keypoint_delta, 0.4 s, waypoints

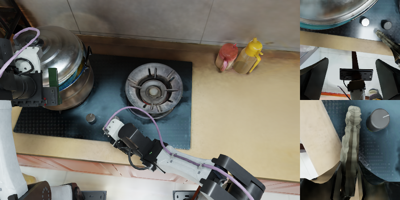R -100 838 235, -61 66 44, 52 -9 85, 25. L -312 581 288, 1 88 48, 100 -2 2, 87. Camera 895, 0 90 44, 100 0 0

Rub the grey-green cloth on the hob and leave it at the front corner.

R432490520494467536467469493 L500500500
